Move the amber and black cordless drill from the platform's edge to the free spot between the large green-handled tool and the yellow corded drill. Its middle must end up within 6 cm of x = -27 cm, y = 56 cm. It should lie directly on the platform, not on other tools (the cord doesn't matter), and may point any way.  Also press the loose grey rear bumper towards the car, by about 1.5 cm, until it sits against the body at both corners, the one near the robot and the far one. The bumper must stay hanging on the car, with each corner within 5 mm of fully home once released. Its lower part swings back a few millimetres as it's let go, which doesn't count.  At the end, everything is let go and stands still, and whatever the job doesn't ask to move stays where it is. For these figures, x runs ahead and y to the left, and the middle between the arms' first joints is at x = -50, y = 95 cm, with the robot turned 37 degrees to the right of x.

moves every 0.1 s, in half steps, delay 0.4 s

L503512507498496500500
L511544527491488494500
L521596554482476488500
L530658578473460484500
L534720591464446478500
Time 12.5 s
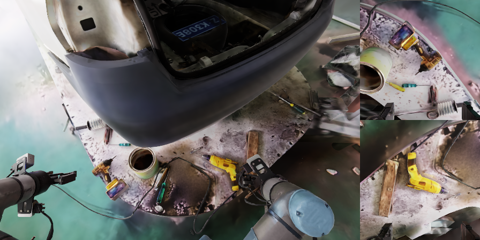C557 R566664298504587550400502504087 L382668301500588547400500500088

L527688573469454483500
L525728567463444482500
L519758553459436481500
L512712537466446487500
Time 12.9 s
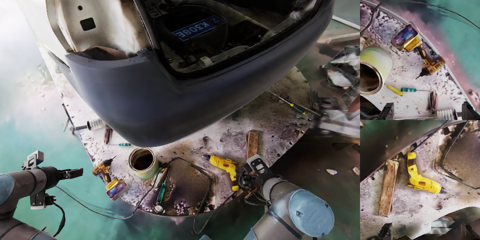C557 R566664298504587550400502504087 L384678306499591541400503492088

L510738521462438486500
L504746501462436488500
L499752484459434489500
L496734472463438492500
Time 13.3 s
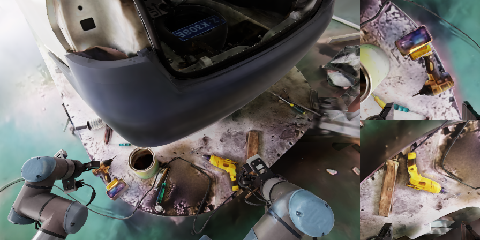C557 R566664298504587550400502504087 L387705315499596527405508468088

L494684470470450496500
L495624474480466498500
L497572483488480499500
L498538491494490499500
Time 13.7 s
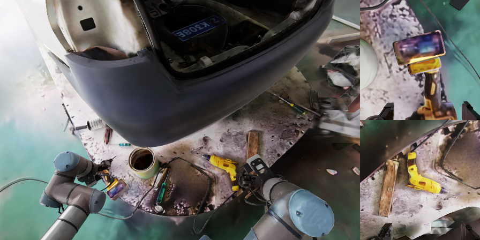C557 R566664298504587550400502504087 L388734317500599511417506444088

L499518496
L498508498
hold
hold
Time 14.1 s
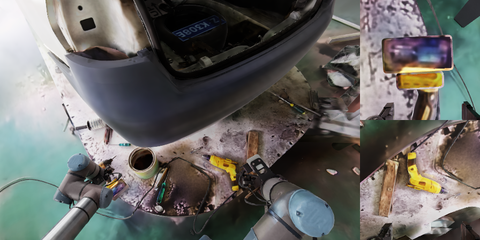C557 R566664298504587550400502504087 L388751314500600501428500431088

hold
hold
hold
L501522504
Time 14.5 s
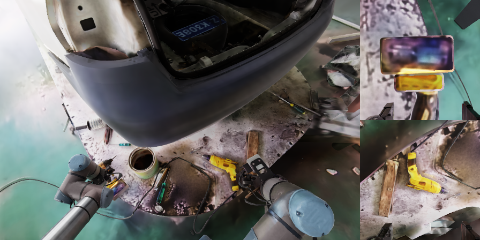C557 R566664298504587550400502504087 L388753313500600500429500430088

L500572508
L498620508
L497630505
L498604502
L498570500
L498538498
L500518500
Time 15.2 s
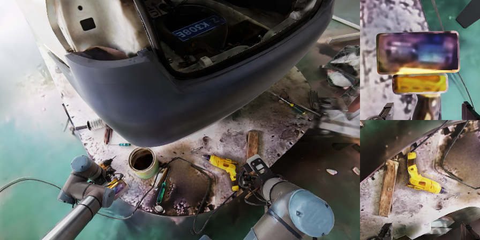C557 R566664298504587550400502504087 L387760314500600500429500430088

L500508500
hold
hold
hold
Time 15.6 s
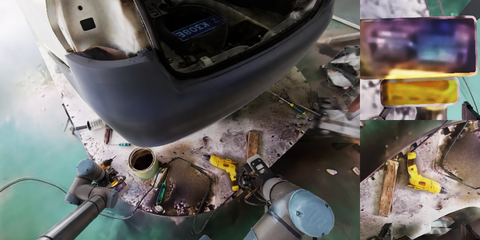C557 R566664298504587550400502504087 L387770314500600500429500430088

hold
L500498500500500500460
L500498500500500500460
L500498500500500500460
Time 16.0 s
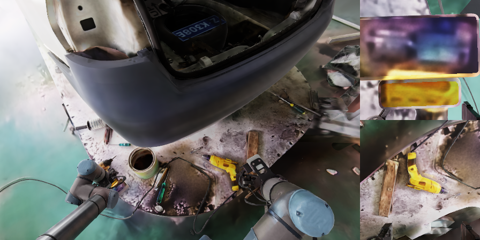C557 R566664298504587550400502504087 L387771314500600500429500430088

hold
L500498500500500500460
L500498500500500500460
L500498500500500500460
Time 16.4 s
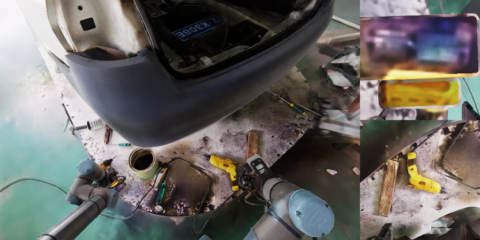C557 R566664298504587550400502504087 L387771314500600500429500430081

L500498500500500500460
L498488500500500500460
L496478499
L494468499
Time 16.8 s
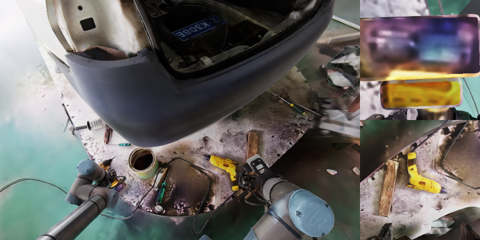C557 R566664298504587550400502504087 L387771314500600500429500430049

L492462500
L490460500
L490458498
L492468500
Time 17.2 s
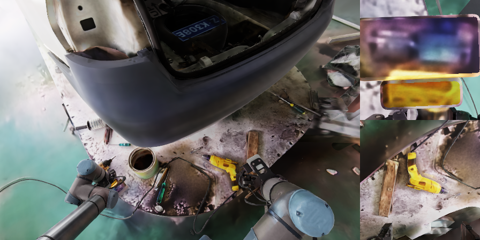C557 R566664298504587550400502504087 L387770313500600499429500430049

L494476501
L498486502
L498492502
L500496502
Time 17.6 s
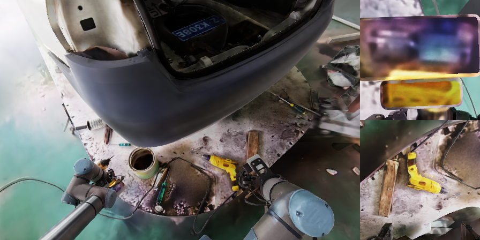C557 R566664298504587550400502504087 L386765313500600499429500430049

L499496504
L499498504
hold
hold
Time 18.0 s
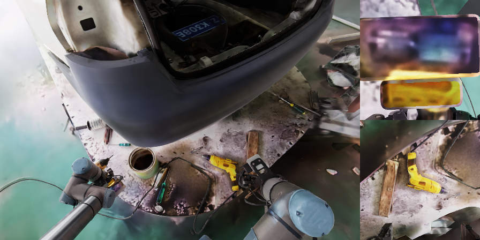C557 R566664298504587550400502504087 L385763313500600499429500430049

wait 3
L507496497
L520480492503502505490
L542458484507504508490
L568432470510506512490
L589408456516508514490
L607388439521510515490
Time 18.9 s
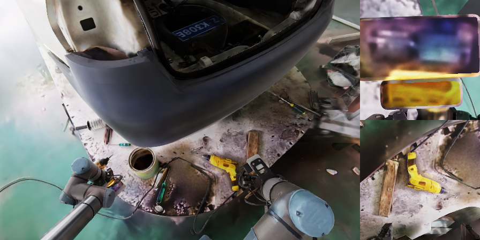C557 R566664298504587550400502504087 L385763313500600500429500430049

L615376422527510516490
L616370408532512513490
L610372399537512510490
L596380394540514504490
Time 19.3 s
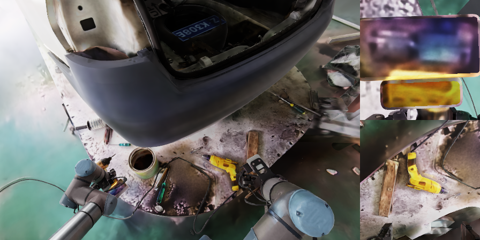C557 R566664298504587550400502504087 L392755311496600504427500431049

L584394395543514499490
L568410400542514495490
L556428412541512488490
L545444424538512484490
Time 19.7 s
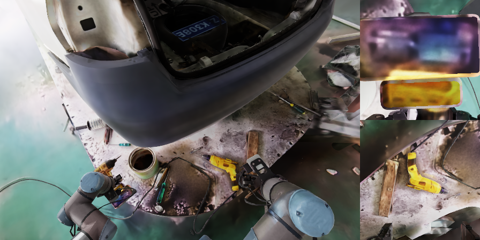C557 R566664298504587550400502504087 L407740301491598517424504435049

L538458439535512481490
L530472453528510482490
L526482467524508483490
L517490477517506487490
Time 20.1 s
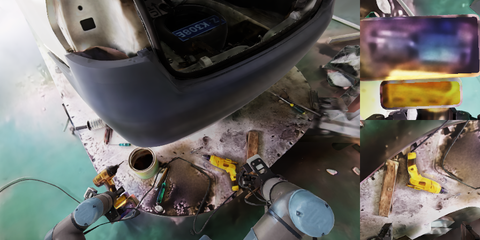C557 R566664298504587550400502504087 L416728289494594534421516442049

L511496486510504492490
L506498493505502495490
hold
hold
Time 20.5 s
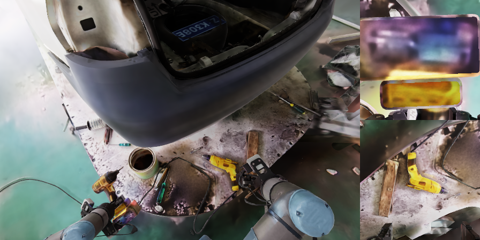C557 R566664298504587550400502504087 L420723282503589546420530448049

hold
hold
hold
hold
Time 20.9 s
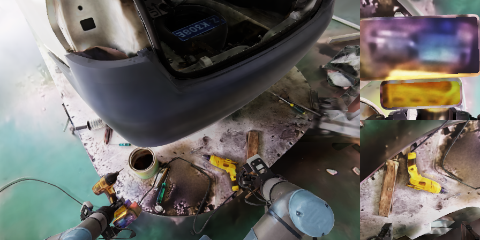C557 R566664298504587550400502504087 L421722281506587549420534450049

hold
L502500500
L512494501497504503490
L527488500495508505490
L547480502492514510490
L571472505487520512490
L592472508484524515490
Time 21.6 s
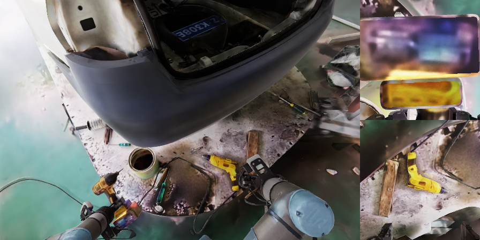C557 R566664298504587550400502504087 L421723281506587549420534450049

L618474513480530518490
L641482520477534520490
L662496528473538521490
L680514537471540520490
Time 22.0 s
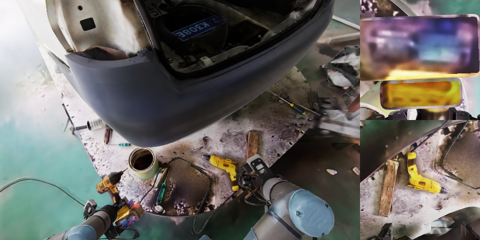C557 R566664298504587550400502504087 L426721281505589546417529453049

L695536546470542518490
L705560554468544518490
L707584563468544516490
L706610569466544513490
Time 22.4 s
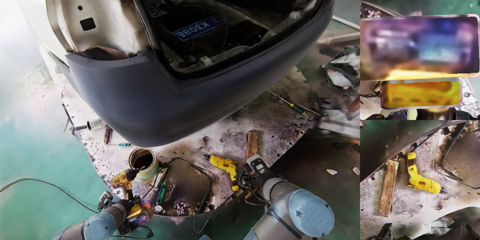C557 R566664298504587550400502504087 L441719283502593537409517463049

L698632571467542509490
L685650572470542508490
L667662571471538504490
L648666564473536502490
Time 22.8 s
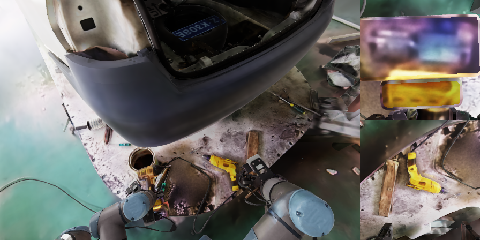C557 R566664298504587550400502504087 L465725289500597525403506478049

L625662557475532501490
L602648548480528500490
L579626540484522501490
L555594528488516499490
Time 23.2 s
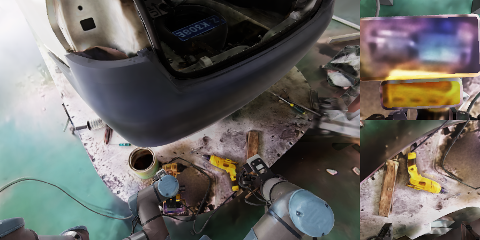C557 R566664298504587550400502504087 L487741298499599512400500495049

L537560518492510498490
L522534511494506499490
L513516505
L508506502
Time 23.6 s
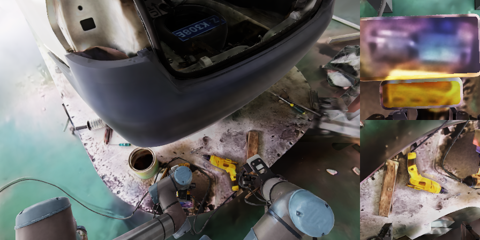C557 R566664298504587550400502504087 L500759304499600503400499507049

L504500501
hold
hold
hold
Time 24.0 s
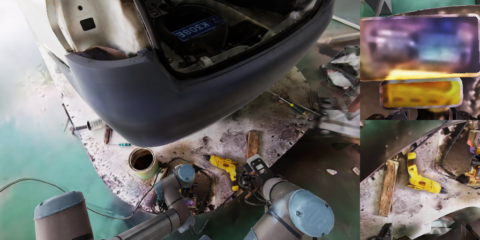C557 R566664298504587550400502504087 L503765305499600500401499510049

hold
hold
hold
L500510500
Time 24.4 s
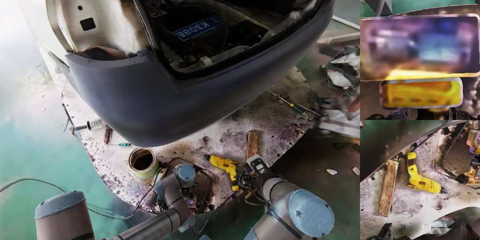C557 R566664298504587550400502504087 L504765305500600500401500510049

L498526500
L498536500
L498534500
L498526500
L498516500
L498510500
L498506500
L498504500
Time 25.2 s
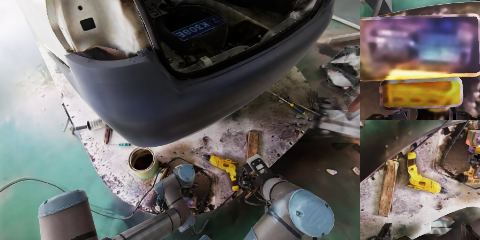C557 R566664298504587550400502504087 L504768305500600499401500510049

hold
hold
hold
hold
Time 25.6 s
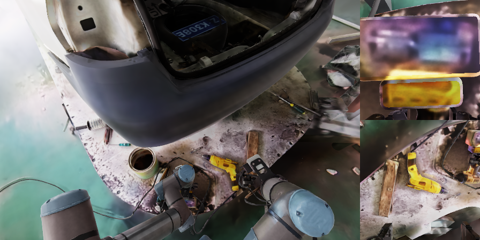C557 R566664298504587550400502504087 L504770305500600499401500510049

hold
L500498500500500500539
L500498500500500500539
L500498500500500500539
L500498500500500500539
L500486500500500500534
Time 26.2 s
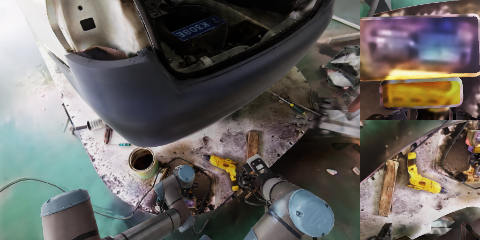C557 R566664298504587550400502504087 L503770305500600500401500510049

L500476500500500500519
L500466500
L500460500
L500456500
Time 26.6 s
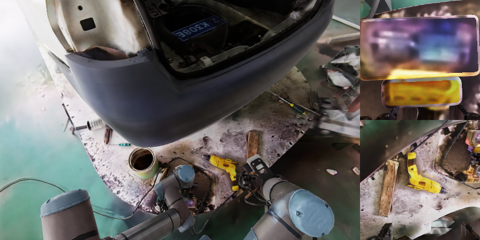C557 R566664298504587550400502504087 L504770305500600500401500510076

L498454500
L498454500
L498454500
L498454500
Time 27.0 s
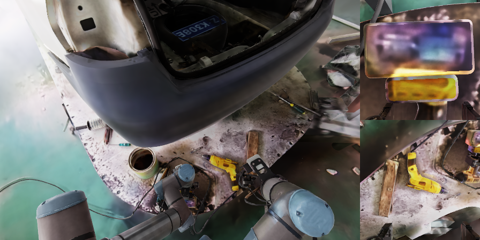C557 R566664298504587550400502504087 L504766306500600500401500510088

L498454500
L500454500
L500452500
L500464500
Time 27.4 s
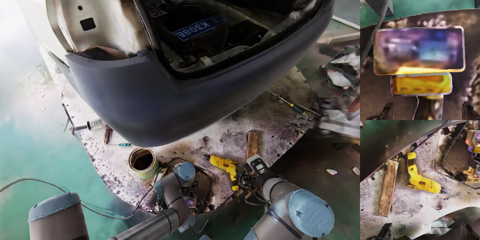C557 R566664298504587550400502504087 L504760306500600500401500510088

L500476500
L498486500
L498494500
hold
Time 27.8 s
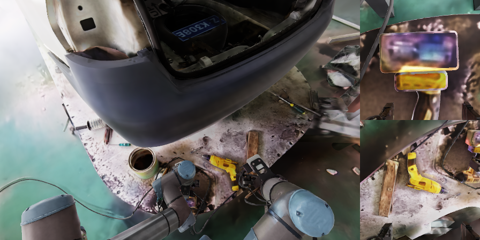C557 R566664298504587550400502504087 L504755306500600500401500510088

hold
hold
hold
hold
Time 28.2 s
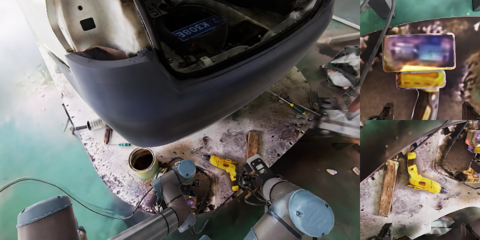C557 R566664298504587550400502504087 L503752306500600500401500510088

hold
hold
hold
hold
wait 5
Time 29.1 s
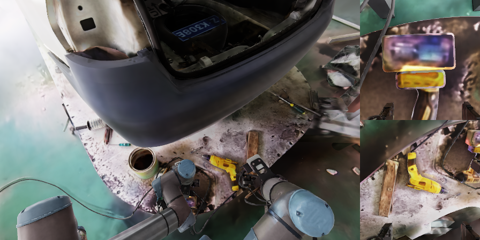C557 R566664298504587550400502504087 L503752306500600500401500510088

R505496505
R518484522504502499500
R541466548509504496500
R566442582516508493500
R594420616522510490500
R619402650529514488500
R639388681535516487500
R611410649529512490500
